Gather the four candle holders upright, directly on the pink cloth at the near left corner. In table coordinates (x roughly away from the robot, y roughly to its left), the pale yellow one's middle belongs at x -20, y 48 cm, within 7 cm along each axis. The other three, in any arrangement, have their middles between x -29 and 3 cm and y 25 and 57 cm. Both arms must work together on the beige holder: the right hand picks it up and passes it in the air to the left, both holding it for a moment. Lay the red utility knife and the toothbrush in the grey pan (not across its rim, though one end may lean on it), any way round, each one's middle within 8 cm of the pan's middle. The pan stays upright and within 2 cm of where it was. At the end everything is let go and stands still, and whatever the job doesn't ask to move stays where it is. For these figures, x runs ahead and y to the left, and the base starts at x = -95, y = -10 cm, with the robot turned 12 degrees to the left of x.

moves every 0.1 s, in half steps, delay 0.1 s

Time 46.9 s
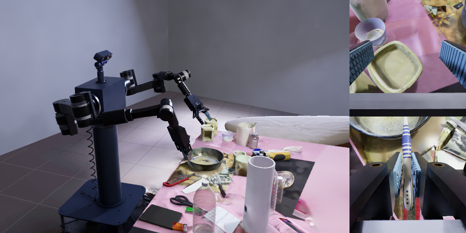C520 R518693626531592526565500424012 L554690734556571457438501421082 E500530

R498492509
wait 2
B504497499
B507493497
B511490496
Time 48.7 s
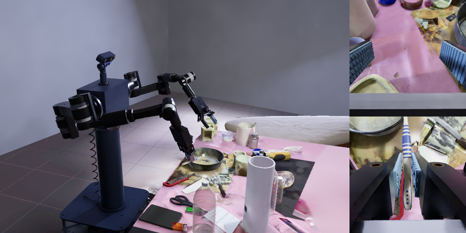C520 R522692611532591525563499423012 L561690716555571456436501423082 E500530

B514487495
B513487495
B513487495
B513487495
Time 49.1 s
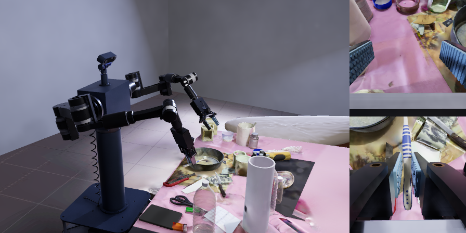C520 R523692605532591525563499422012 L563690710555571455436501423082 E500530

B514487495
B514487495
B514487495
B514487495
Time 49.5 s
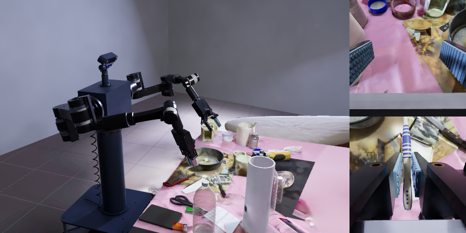C520 R525692600532591525562499421012 L566690704554571454435501424082 E500530

B514487495
B514487495
B514486495
B513486495
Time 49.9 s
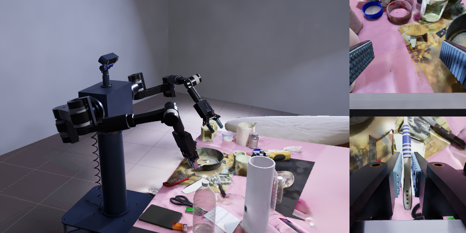C520 R526692594532591524561499421012 L568690698554571454434501425082 E500530

B513486495
B513487495
B514487495
B514487495
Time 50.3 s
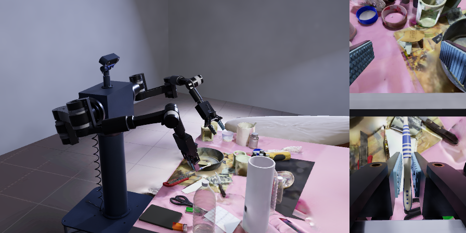C520 R527692588533591524560499420012 L570690692553571453434501425082 E500530

B514487495
B514487495
B514487495
B514487495
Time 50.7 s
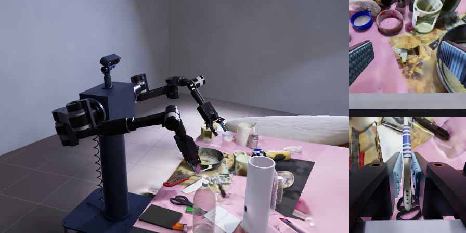C520 R528692583533591524559499420012 L572690686553571453433501426082 E500530

B514487495
B513487495
B513487495
B513487495
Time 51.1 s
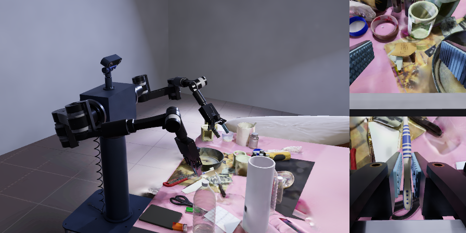C520 R529692577533591523559499419012 L574690680552571452432501427082 E500530

B514487495
B514487495
B514487495
B514486495
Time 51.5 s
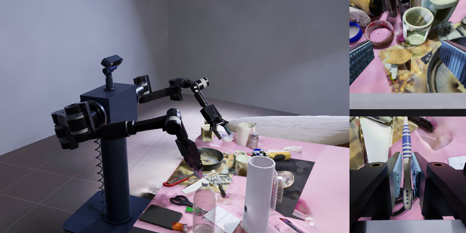C520 R530692571533591523558499418012 L576690674552571452431501427082 E500530

B514486495
B514486495
B514487495
B510491496
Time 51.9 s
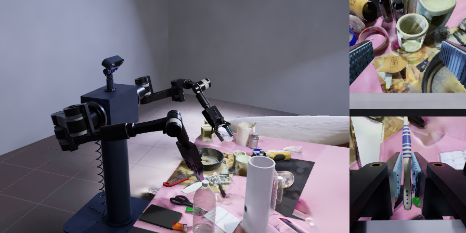C520 R531692565533591523557499418012 L578690667551571451431501428082 E500530

B506494498
hold
hold
hold
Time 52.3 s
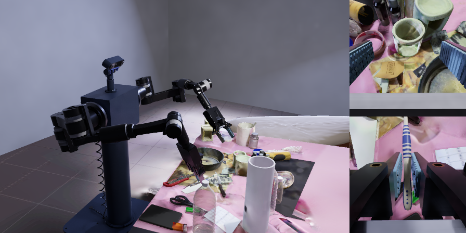C520 R531692563534591523557499418012 L578690665551571451430501428082 E500530

hold
L494502500501496504500
L475508503504488511500
L457512511508478520500
L444510516511472523500
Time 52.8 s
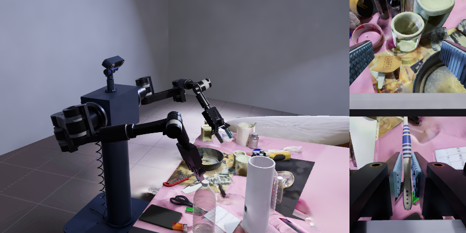C520 R531692563534591523557499418012 L573692666549576458438497422082 E500530

L442506521512470521500
L447504523512472515500
L465500516508482510500
L487498505503494503500
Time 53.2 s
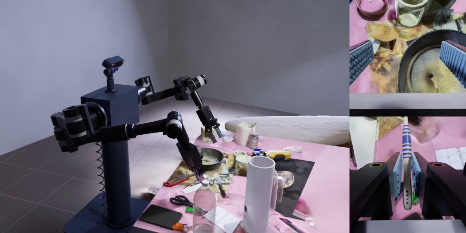C520 R531692563534591523557499418012 L562693670546585473455496411082 E500530

hold
hold
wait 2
L492510501501496504500
L471532509506482515500
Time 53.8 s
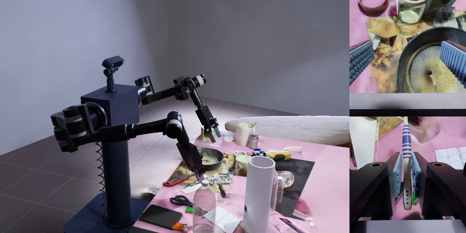C520 R531692563534591523557499418012 L562693671545585475457496410082 E500530

L446550517510470524500
L433554520513464527500
L433546522513468523500
L454528514510480513500
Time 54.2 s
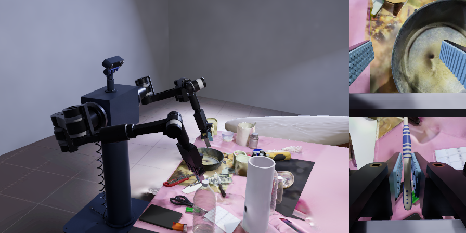C520 R531692563534591523557499418012 L549703675533594492482498402082 E500530

L483510505504494505500
L496502500
hold
hold
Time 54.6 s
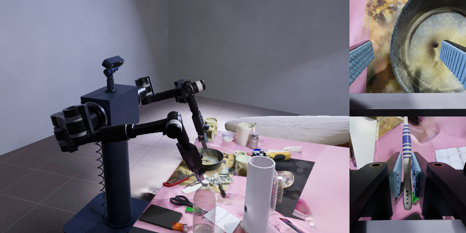C520 R531692563534591523557499418012 L547705676531595495485500401082 E500530

hold
L501512497
L500524494
L500524494
L500522494502498499500
L500524489
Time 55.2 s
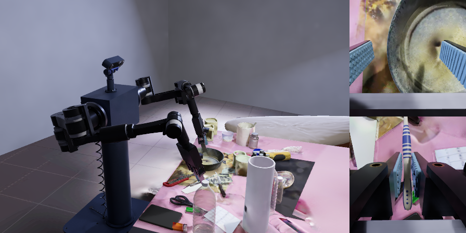C520 R531692563534591523557499418012 L547710675531595496485500401082 E500530

L498520490
L497510488
L497504482
L498502477
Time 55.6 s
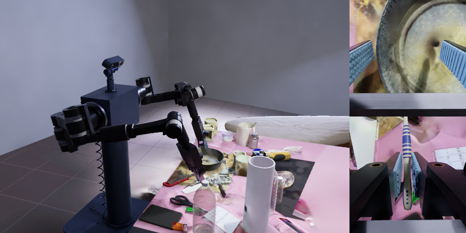C520 R531692563534591523557499418012 L546712672531595496485501401082 E500530

L498500477
L496500478
L496502478
L498488494
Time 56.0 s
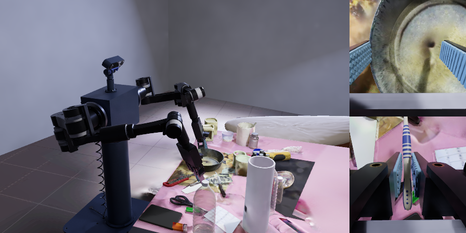C520 R531692563534591523557499418012 L546712667531595496486501401082 E500530

L500474511
L507458506499502498500
L511446500499506496500
L525448492494514491500
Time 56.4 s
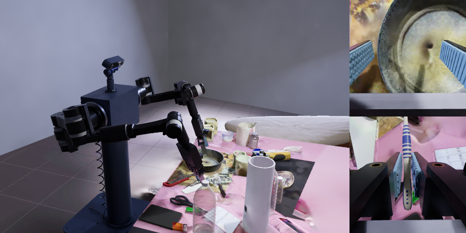C520 R531692563534591523557499418012 L547704667532594495483500401082 E500530

L542454488492520486500
L543462490492520486500
L538468492493518488500
L528476493496512489500
